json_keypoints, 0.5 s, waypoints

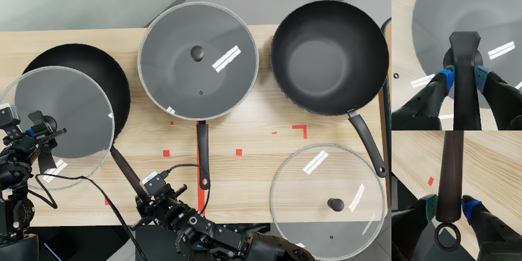R 196 143 100, 26 65 -71, 51 -72 -47, 28. L 365 378 169, 49 16 -86, 34 -94 2, 24. Camera 294 -9 851, 9 1 -100, -2 -100 -2
{"right": {"points": [163.8, 65.1, 185.2, 183.1, 160.7, 111.1, 208.0, 125.9, 88.5]}, "left": {"points": [306.7, 358.2, 271.8, 372.8, 357.0, 169.3, 357.6, 398.8, 168.6]}}

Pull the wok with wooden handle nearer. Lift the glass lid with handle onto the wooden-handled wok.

{"right": {"points": [155.0, 67.1, 183.7, 176.0, 153.7, 102.7, 186.4, 139.7, 92.9]}, "left": {"points": [350.0, 338.5, 273.6, 410.4, 351.4, 170.2, 402.9, 370.0, 170.1]}}
